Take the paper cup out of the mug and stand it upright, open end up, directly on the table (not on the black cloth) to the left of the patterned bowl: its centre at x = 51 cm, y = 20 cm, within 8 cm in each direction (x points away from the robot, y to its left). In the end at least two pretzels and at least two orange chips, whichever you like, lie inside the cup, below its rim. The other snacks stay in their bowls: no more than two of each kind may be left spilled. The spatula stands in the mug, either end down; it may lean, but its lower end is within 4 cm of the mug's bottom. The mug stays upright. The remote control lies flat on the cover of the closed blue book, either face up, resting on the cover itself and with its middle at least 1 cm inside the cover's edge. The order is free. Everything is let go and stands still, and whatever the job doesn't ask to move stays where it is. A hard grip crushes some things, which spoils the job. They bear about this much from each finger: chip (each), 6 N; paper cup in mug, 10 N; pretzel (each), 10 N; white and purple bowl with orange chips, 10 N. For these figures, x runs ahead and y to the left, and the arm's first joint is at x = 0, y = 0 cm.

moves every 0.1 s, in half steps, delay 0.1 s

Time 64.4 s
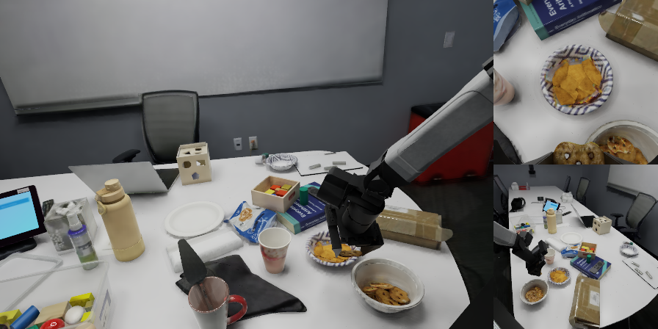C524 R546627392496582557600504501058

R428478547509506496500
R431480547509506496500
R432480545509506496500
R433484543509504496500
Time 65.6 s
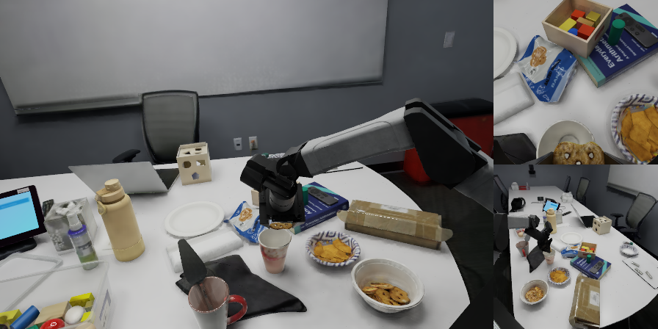C524 R511620414499572569600504497058

R473524520503502495500
R478524515
R485520510
R493520505
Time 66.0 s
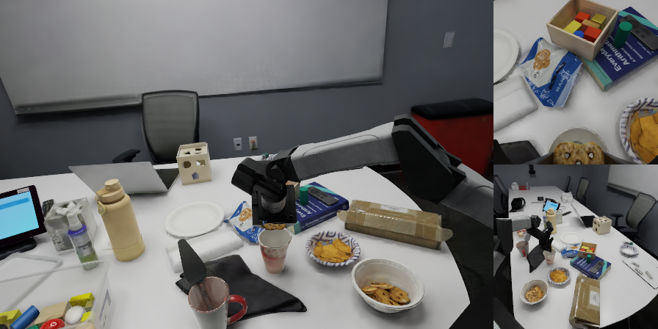C524 R506623417501571570600503496058

R499522502
R500526500
R499530502
R499536502
R499536502
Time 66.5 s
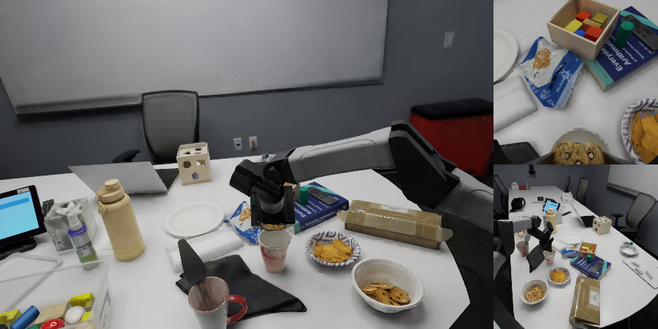C524 R506623417502571570600502496058

R497532501
R497528501
R497528501
R497528501
R497528501501500498506
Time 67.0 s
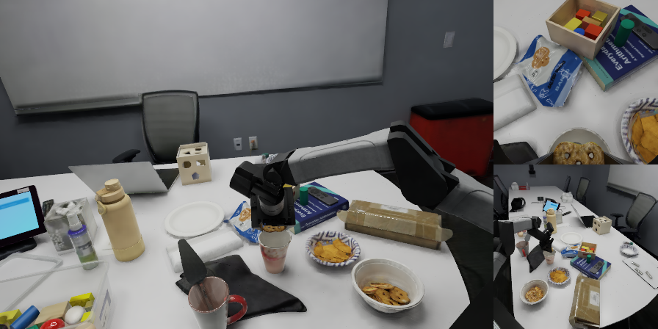C524 R506624417502571570600501496058

R497524501501500498506
R497518501
R497504501
R496494503
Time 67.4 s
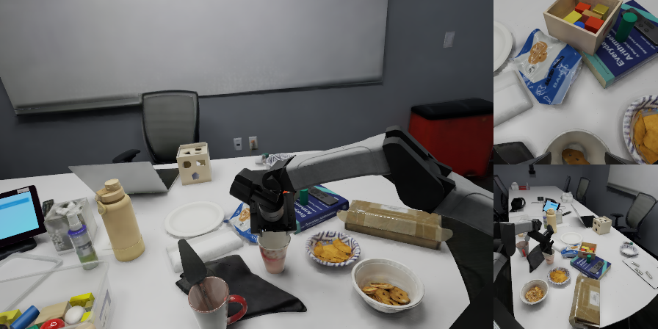C524 R506629417503572570600500496064

R496490503
R499492502
R500492500
R500492500
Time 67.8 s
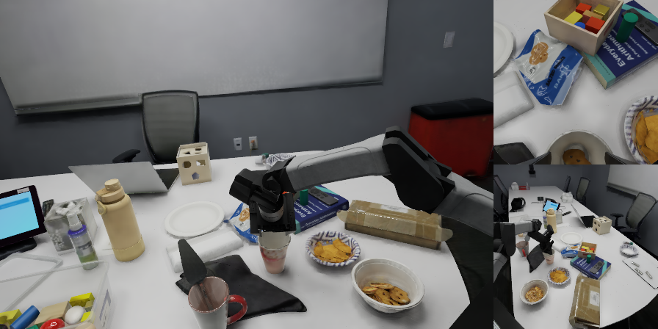C524 R506629417503571570600500496064

R500492500
R500492500
R500492500
R500492500
R500494500
R500492500
R500494500
R500494500
R500494500
R500494500
R500494500
R500494500
R500494500
R500494500
R500494500
R500494500
R500494500
R500494500
R519472490497502501500
R537450479
R554452468494504503493
R555460466493506508493
R553480465493506512500
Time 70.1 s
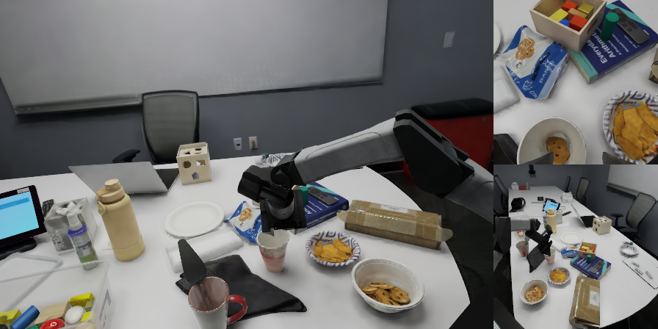C524 R515624412507573568600495494057

R531502476495504513500
R532514474492504514500
R531514473491504516500
R545510463489504517500
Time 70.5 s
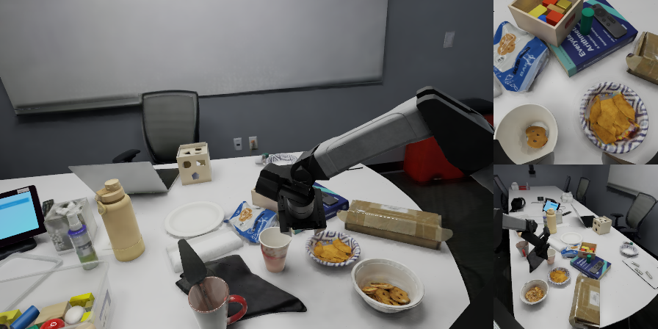C524 R527624405510575566599494492057

R522500476491504516500
R520502477492504518500
R525508475492504518500
R551520462490504515500
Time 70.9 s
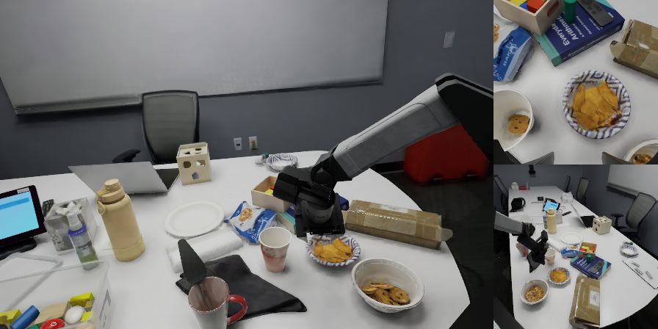C524 R535623400509577564599496491057

R533516473491504513500
R528518479492504514500
R527520480493506517500
R546524470491506516500
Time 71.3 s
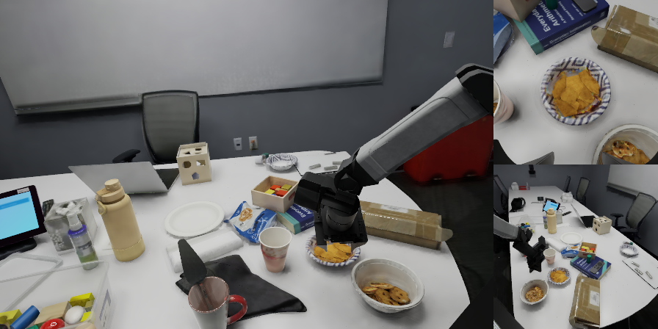C524 R545626393510579561599495490057

R532520479491504513500
R529520477492504514500
R527522476494504515500
R544526465492506514500
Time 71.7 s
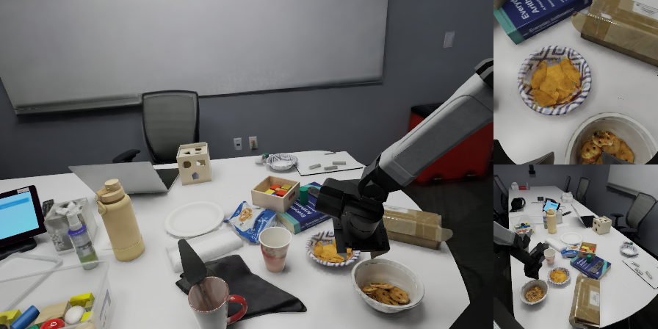C524 R556629387511581558599496488057

R531522473492504511500
R528528483492504514500
R521532491494504515500
R528538490492504514500
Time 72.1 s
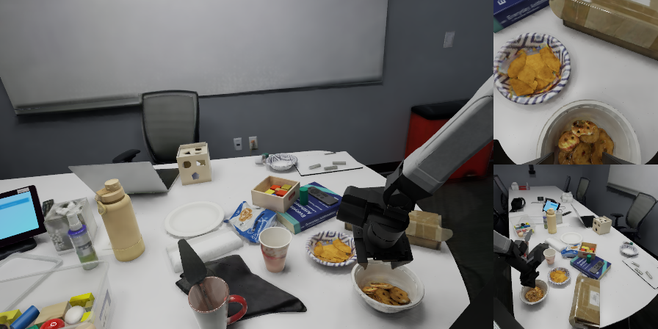C524 R565632383511582556599495486057

R510528494493502512500
R491528509496500511500
R478526520498500512500
R479532525498498512500
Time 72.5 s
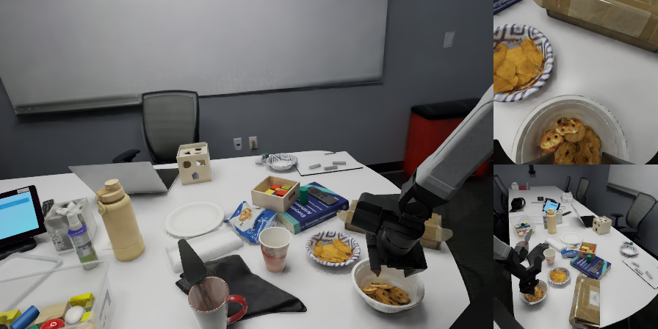C524 R570636381511583555599497484057

R489540519494498506500
R496546511493496501500
R500546504491494500500
R500544504491494500500
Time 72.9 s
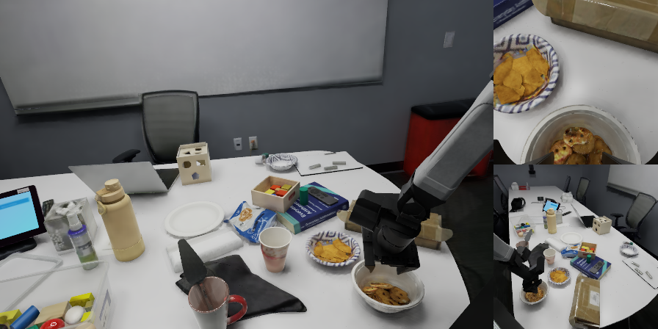C524 R568638385509582556598502482057

R502542505491494500500
R502544505492494498500
R502538501492494498500
R501534498492496498500
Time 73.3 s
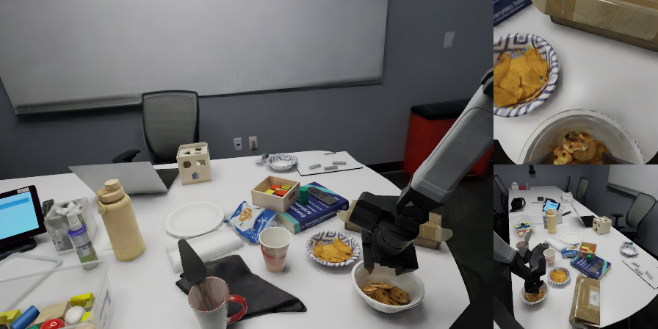C524 R568640387508582556598502483057

R500530496492496498500
R500530496492496498500
R503528495490496497500
R502528496490496497500
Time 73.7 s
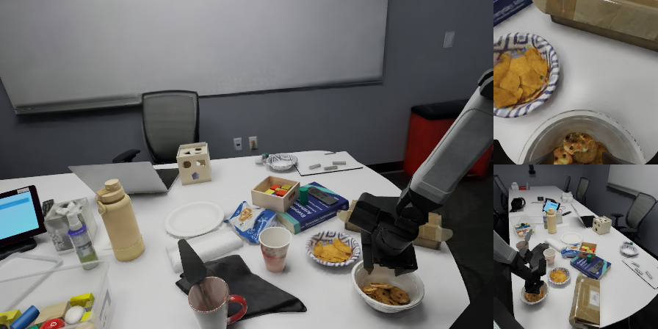C524 R568641387508582556599502483057

R502522496492496498500
R496512500
R489502503
R491498504
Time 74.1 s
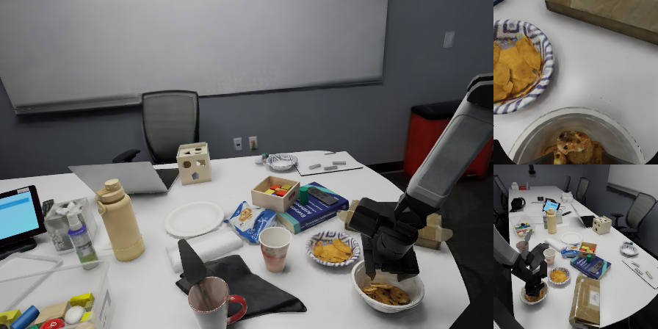C524 R569644386509584553599500484057

R494498503
R496498503
R496498503
R498498504
R498498504
R496498503
R498498504
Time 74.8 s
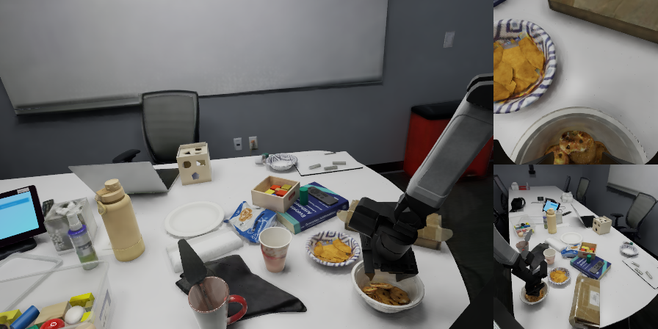C524 R569644386508584553599500485057

hold
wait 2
R503504504
R502508508502504501500
R503512511
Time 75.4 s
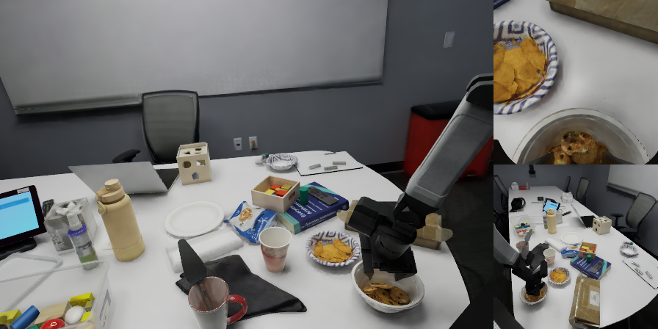C524 R568644386508584553599501485057

R501514514503504504500
R499512515503504504500
R497510514503504504500
R498510512
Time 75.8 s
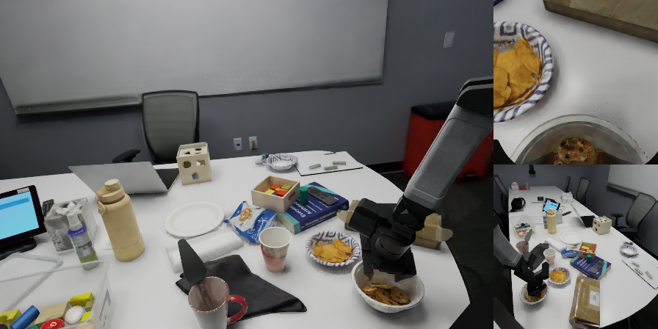C524 R569647388509584553598501482057

R496510511504504505500
R496508511504502505500
R496510507
R499514506
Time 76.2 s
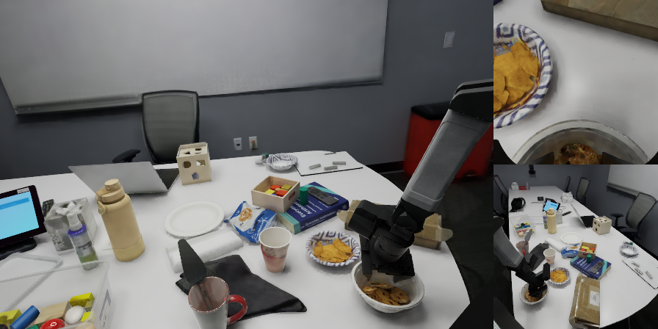C524 R569648389508584554598502481057

R502516501
R504516500
R505514498
R505514498498500499500
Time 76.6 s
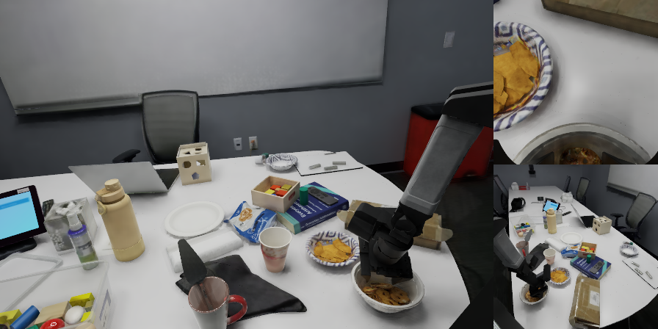C524 R568650390508584554598503481057

R506512497
R506512497
R505510496
R505512496
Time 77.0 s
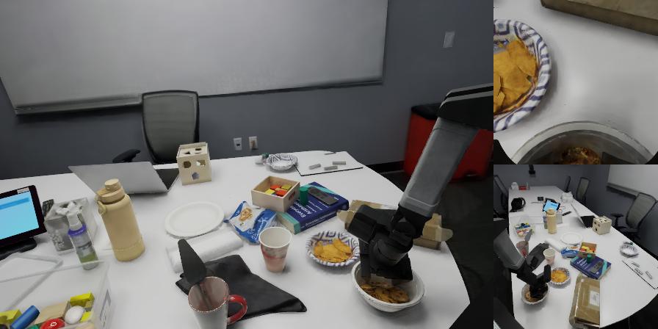C524 R569652390508584554598503481057

R500500500
hold
hold
hold
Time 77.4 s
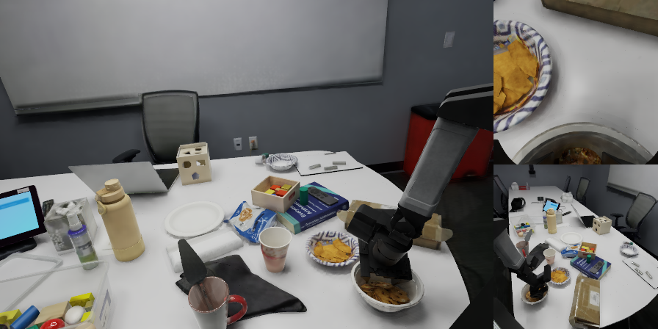C524 R568651390508583555598503481057

R505502496
R505502496
R507506495
R510510494497500496500
R510512494
R510514494
R500500500500500500500
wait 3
R504502497500500500495
R508504498500500500495
R508508498
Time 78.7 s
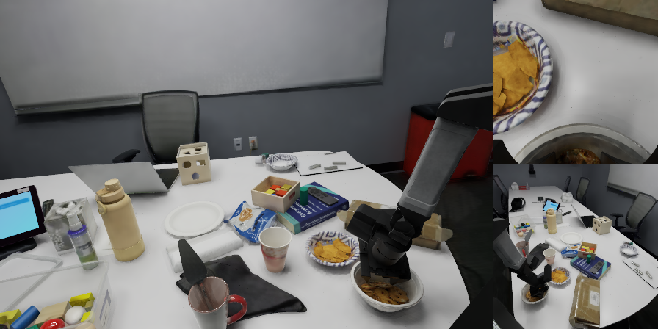C524 R568652391508584554598504481050

R506510497
R505510496
R505508496
R505508496
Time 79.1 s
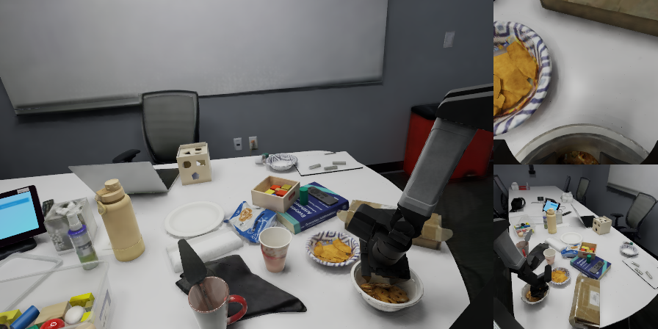C524 R568652391508584554598504480052

R505508496
R505508496
R506508494
R506508494
R506508494
R506508494
R506508494
R506508494500500500495
R506508494500500500495
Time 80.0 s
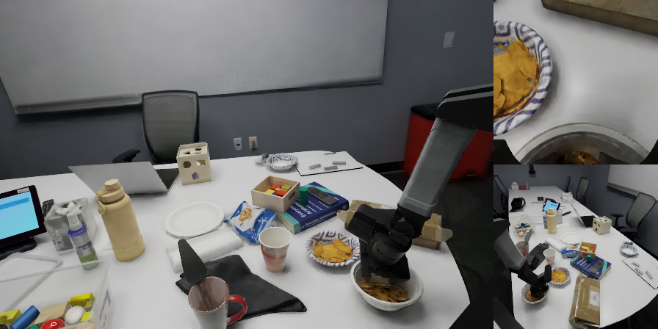C524 R568652391507584555598504481050

R508508493
R509504491
R509504491
R509504491
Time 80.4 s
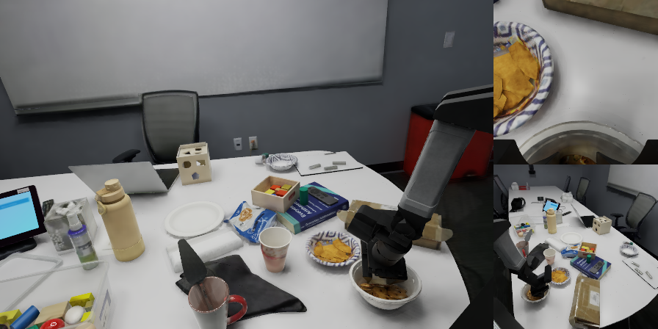C524 R568652391506583555598505481044

R509502491
R509502491
R509502491
R509502491
R509504491
R509502491
R509504491
R509502491
R508492493
R507482495
R508472493
R509460491
R508442477499500497511
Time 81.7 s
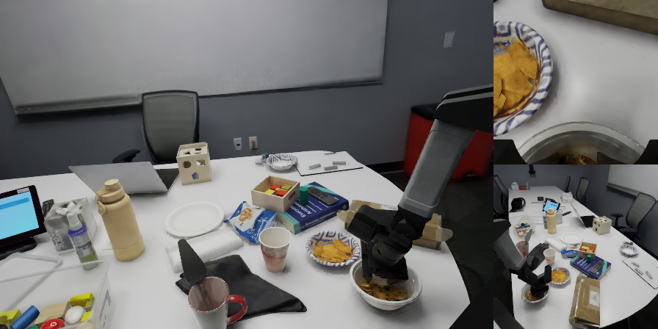C524 R568652391507583555598504481046

R504428463498500499511
R503438470498502499505
R501458478
R508478486
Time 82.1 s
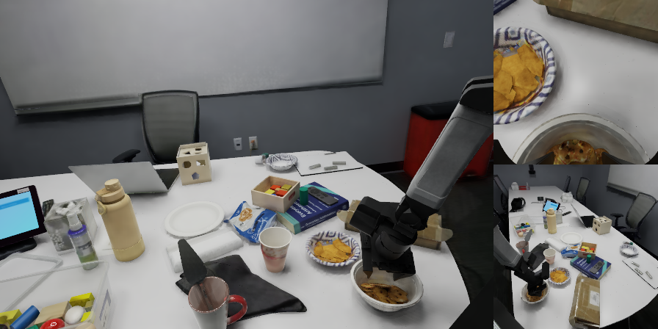C524 R568645388506584554598504482057

R508482490
R504480493
R500480496
R496480498
